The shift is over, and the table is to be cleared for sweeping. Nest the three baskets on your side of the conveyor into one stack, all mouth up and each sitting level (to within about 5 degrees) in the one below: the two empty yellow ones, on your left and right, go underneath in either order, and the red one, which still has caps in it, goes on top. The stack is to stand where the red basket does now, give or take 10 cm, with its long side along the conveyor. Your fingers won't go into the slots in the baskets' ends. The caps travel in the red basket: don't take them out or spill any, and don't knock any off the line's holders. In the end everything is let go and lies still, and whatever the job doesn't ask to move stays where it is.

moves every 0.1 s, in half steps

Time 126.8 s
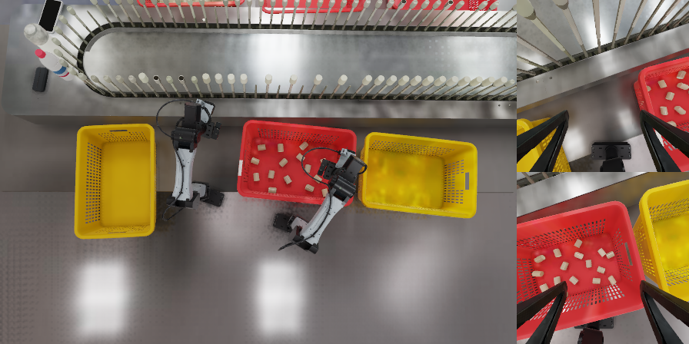C582 R584808297515590541594500466098 L455805344517588545594500465098

R505504503500500500470 L494500501500498500500
R509506506502498502470 L488500502500496500500
R528522519507494505485 L460500506500484500500
R548536533514488507500 L437500509500474500500
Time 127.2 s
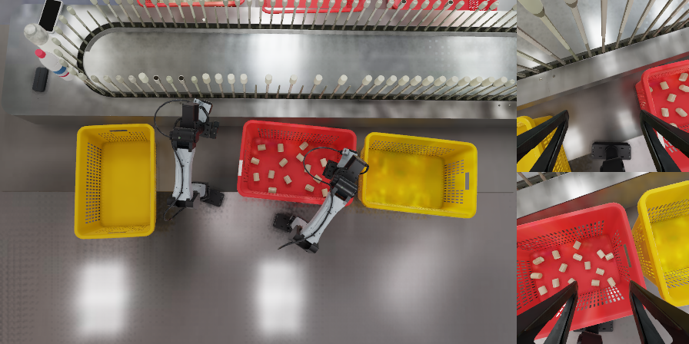C582 R588810298515589543594501466069 L451805344514588546596500470098

R536534527510488508500 L446500507500478500500
R532536528512482510500 L444500503500478500500
R537534533520480510500 L433500503500474500500
R548542535524480509500 L420500500500468500500
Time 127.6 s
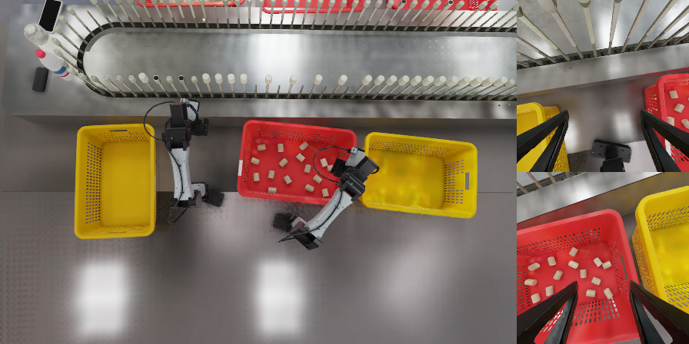C582 R595816302511587548595505469069 L442805345508588548599500483098

R544548534525478511500 L418500496500466500500
R539544531527478511500 L416500491500466500500
R534538528526478509500 L418500486500466500500
R525528523524480507500 L432500487500472500500
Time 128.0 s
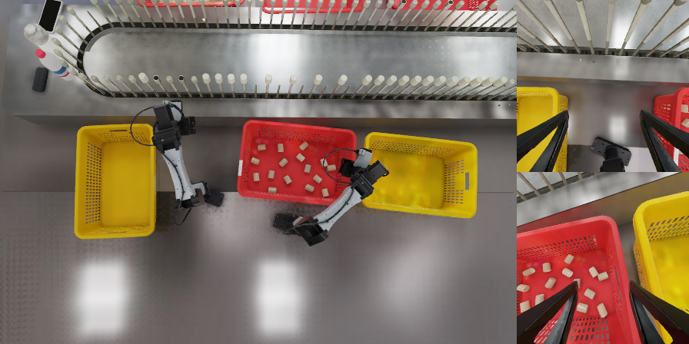C582 R605825306504581558596512476069 L428805344499588548600500503098

R519524521522482506500 L444500485500476500500
R516518519522486506500 L450500486500480500500
R513516516519488504500 L456500486500482500500
R511514514517490505500 L465500489500484500500
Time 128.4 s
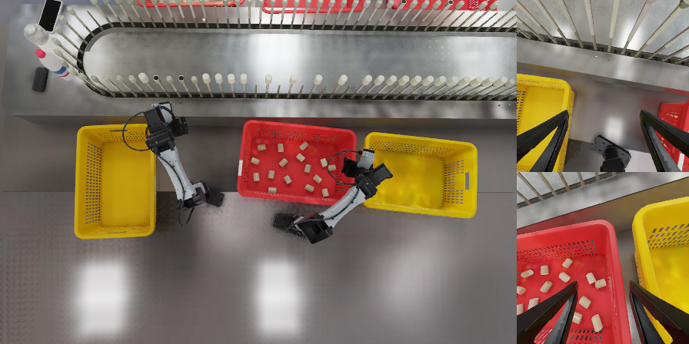C582 R609829308499576565597516482069 L419805342492588548599500516098

R510510510515490503500 L471500490500488500500
R508508511515492503500 L476500491500490500500
R508506509513492503500 L480500492500492500500
R504504507511494502500 L482500493500492500500
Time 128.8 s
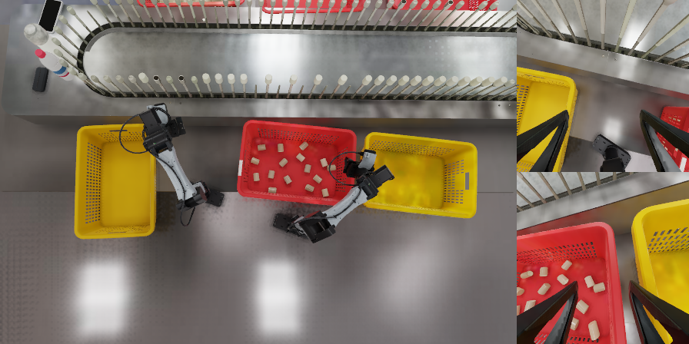C582 R611831309497573569597518486069 L415805341490588547598500522098

R506502507509494502500 L482500491500492500500
R503502505509494502500 L480500492500492500500
R505502505508496500500 L486500493500494500500
R503498504508496500500 L491500496
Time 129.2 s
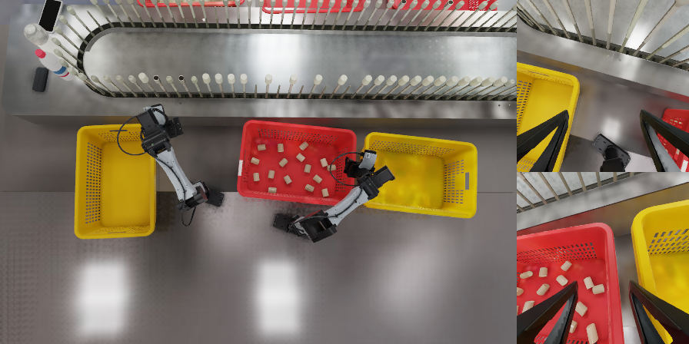C582 R612832309495571570597519487069 L412805340488588547597500526098

R501498504506496501500 L493500497
R501496504506496501500 L493500497
R501496504 L496500499
R501498504
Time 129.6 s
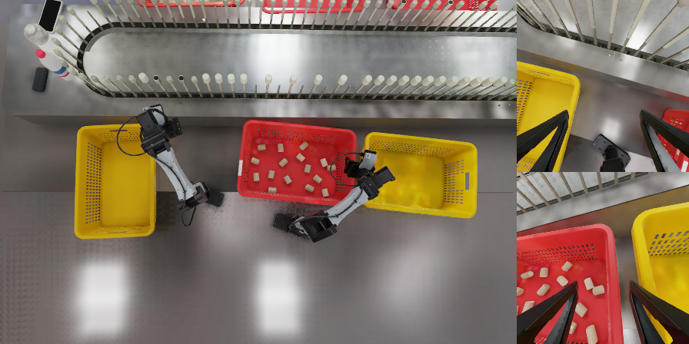C582 R612832309495570571598519489069 L412805339487588547596500527098

R500498502
hold
hold
hold
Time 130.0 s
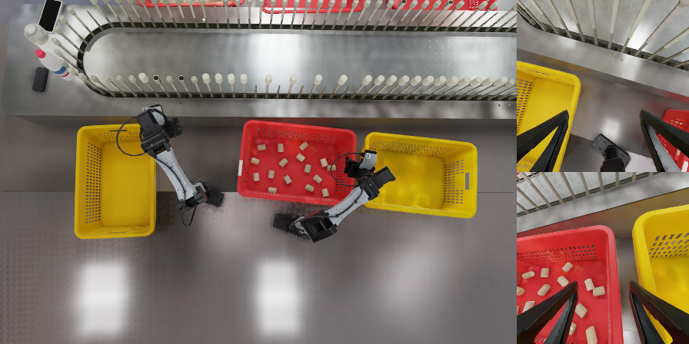C582 R612832310494569572598519490069 L411805339487588546596500527098

hold
hold
R500506498 L495500497500496500500
R498512498 L489500494500494500500
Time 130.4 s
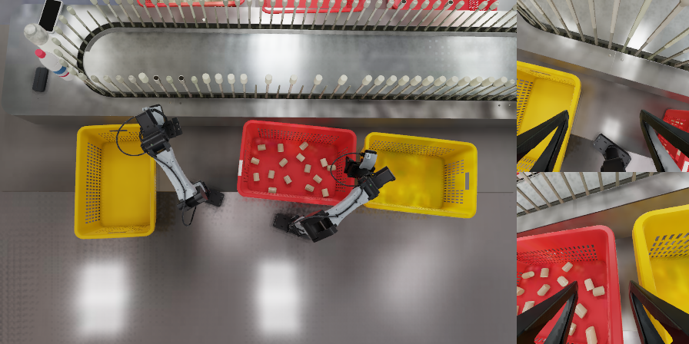C582 R612832310494569572598519490069 L411805339487588546596500527098

R495526497 L475500487500488500500
R491536498 L463500481500482500500
R487544498 L449500472500474500500
R485548499 L441500463500470500500
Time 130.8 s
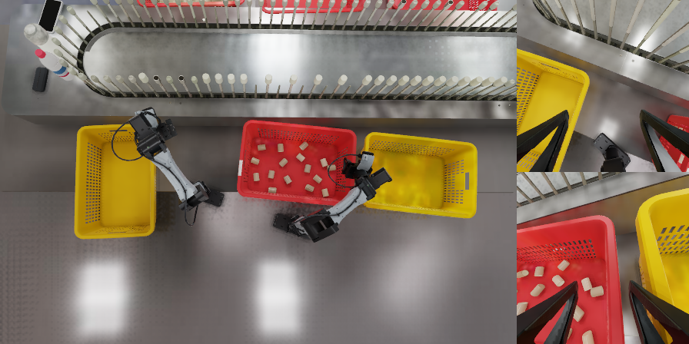C582 R611839310494569572598519490069 L405805336483588545593500536098

R486540501 L436500456500466500500
R485540497 L435500452500466500500
R490522500 L438500447500466500500
R492514500 L439500443500466500500
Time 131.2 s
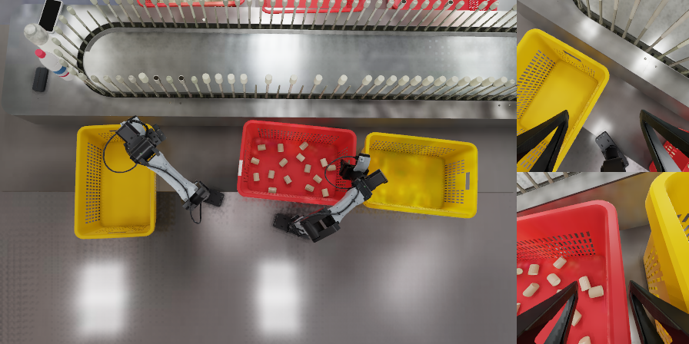C582 R610846309493568573598520490069 L392805327473588540583500556098

R494504501498502500487 L443500440500466500500
R495498503498502500487 L446500438500466500500
R495498503498502498482 L450500437500466500500
R495496503498502498488 L454500434500466500500
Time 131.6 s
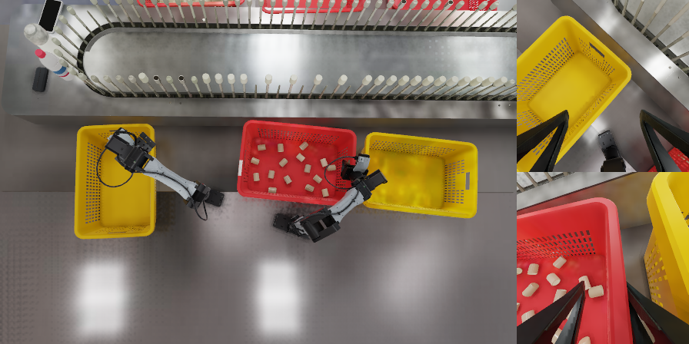C582 R610846309494568573598520490048 L383805316465588534570500572098

R496496503498502498483 L457500431500466500500
R494496501498502500488 L461500428500466500500
R492496502498502500461 L464500426500466500500
R492496502498502502466 L468500423500464500500
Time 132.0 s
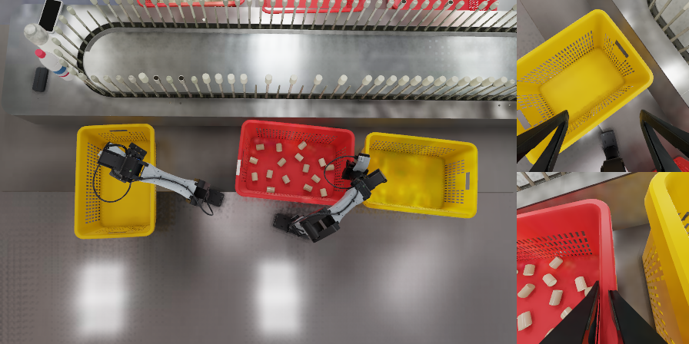C582 R610846309495569572598518489011 L375805303459588526553500585098

R494498501500500502489 L477500437500472500500
R496498499500500502492 L482500440500474500500
R498496498500500502492 L484500440500474500500
R498496498500500502492 L486500444500476500500
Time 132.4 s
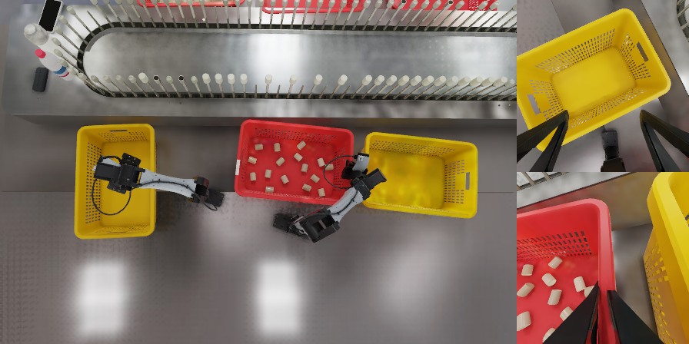C582 R610846310495569572598518489009 L371805292456588519539500592098

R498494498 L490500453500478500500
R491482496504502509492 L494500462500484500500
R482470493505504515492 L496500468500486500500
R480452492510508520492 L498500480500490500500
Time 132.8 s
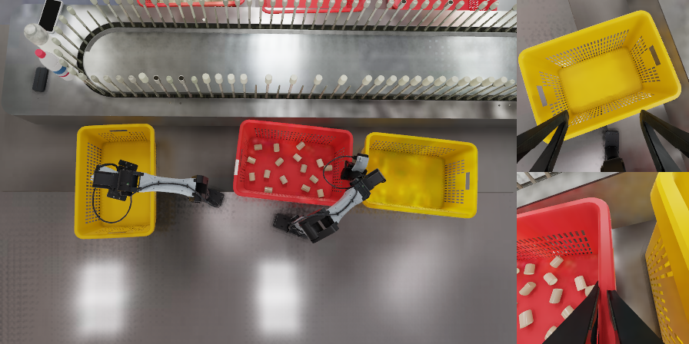C582 R608846308494571570597520488009 L370805286454588514530500595098

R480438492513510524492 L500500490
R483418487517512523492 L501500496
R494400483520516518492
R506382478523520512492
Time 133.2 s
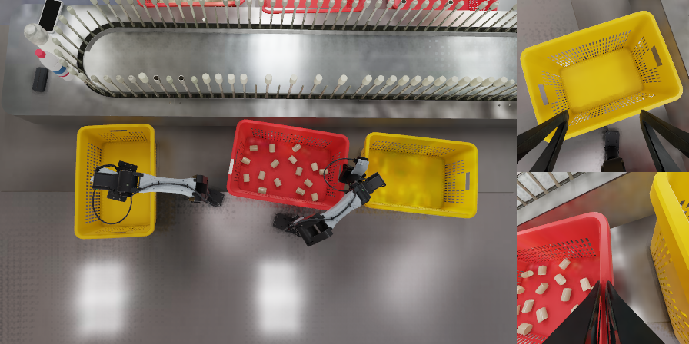C582 R604838303491569571594530483005 L370805285454588514529500596098

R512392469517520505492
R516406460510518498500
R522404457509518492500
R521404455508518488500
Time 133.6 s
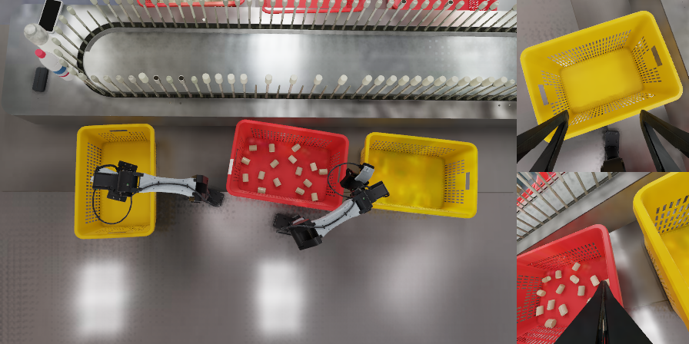C582 R603827297494568573590535474000 L370805285454588514529500596098

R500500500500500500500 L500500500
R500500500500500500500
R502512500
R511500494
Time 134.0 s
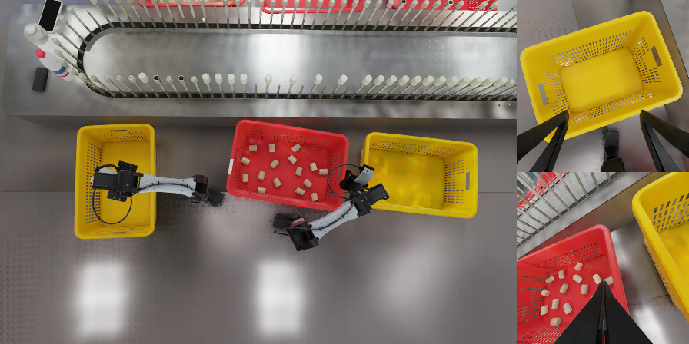C582 R601824295495568573589537472000 L370805285454588514529500596098

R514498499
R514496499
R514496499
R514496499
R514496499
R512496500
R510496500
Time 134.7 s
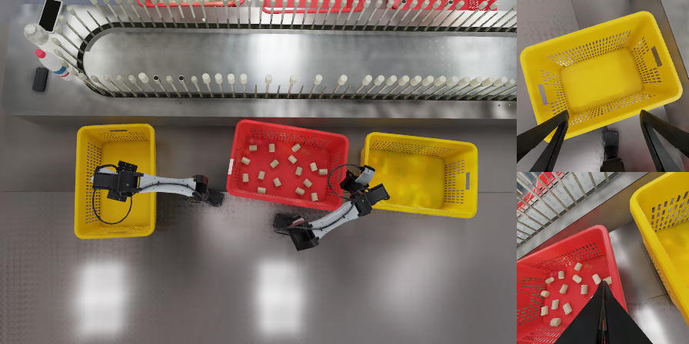C582 R602824295496568573588537471000 L370805285454588514528500596098

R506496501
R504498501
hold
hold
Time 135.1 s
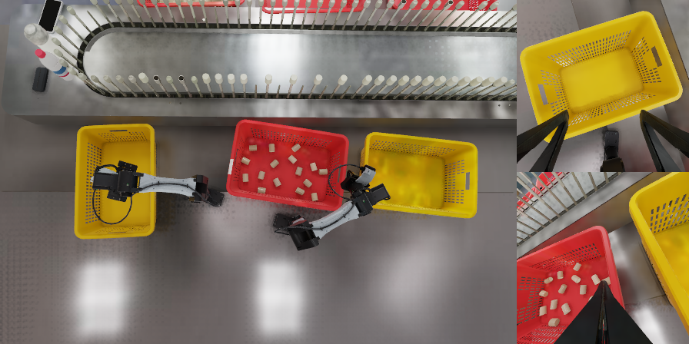C582 R603824295496568573589536471000 L370805285454588514528500596098

hold
hold
R500498500500500500540
R500498500500500500540
R500500500500500500528
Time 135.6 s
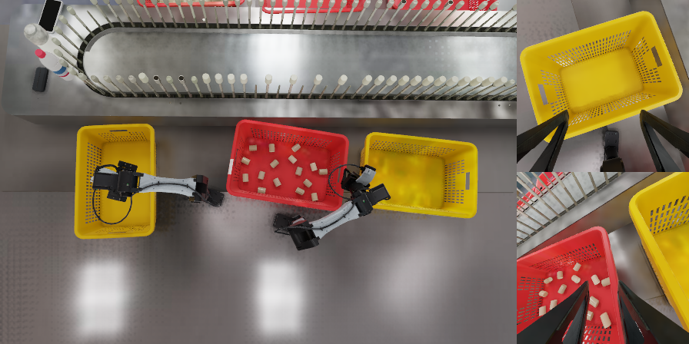C582 R603824295497568574589535472041 L370805285454588514528500596098

R500502500500500500506
hold
hold
hold
hold
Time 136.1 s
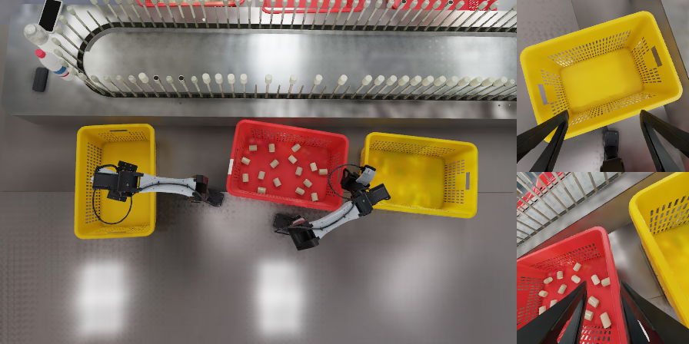C582 R603824295497568574589535472045 L370805285454588514528500596098

R501506504500498498524
R502510508497496496524
R504522520494490491511
R506534527491486486500
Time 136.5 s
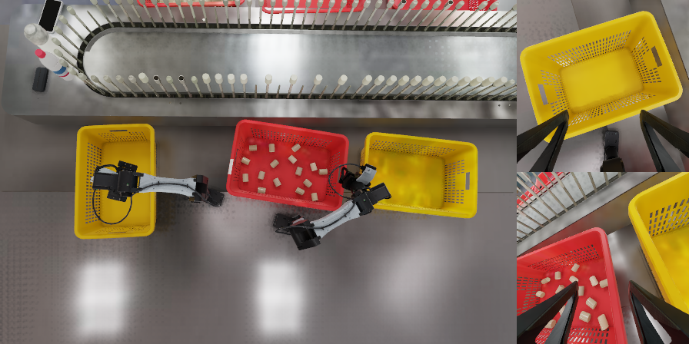C582 R604825297497568574591533474068 L370805285454588514528500596098

R501558535488482482500
R499580533486480480500
R491592526483482485500
R487594515484488491500
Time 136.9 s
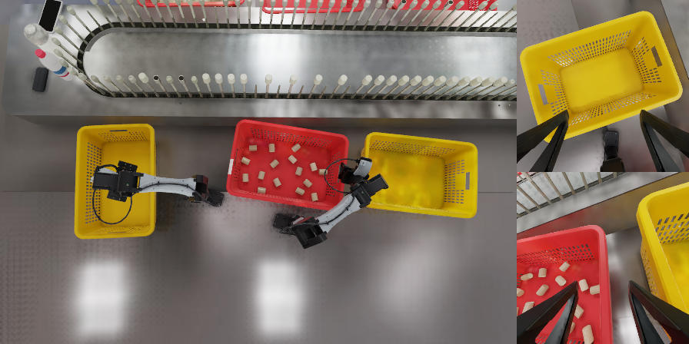C582 R606833303498570571596521483068 L370805285454588514528500596098

R483586506487494495500
R481576498489498498500
R480568494490498502500
R482552493493500504500
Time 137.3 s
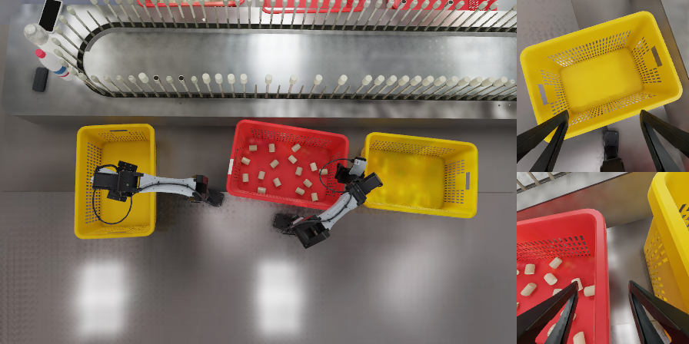C582 R605843304498572570597518484068 L370805285454588514528500596098

R485542495493500504500
R485532497493500504460
R487526497493500504460
R487524497495500503473
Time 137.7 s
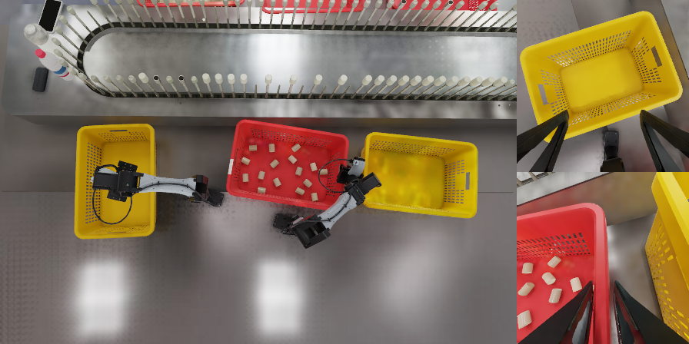C582 R604844304498572569597518484029 L370805285454588514528500596098

R487524497495500503492
R487522497495500503500
R489522496495500503500
R491516498
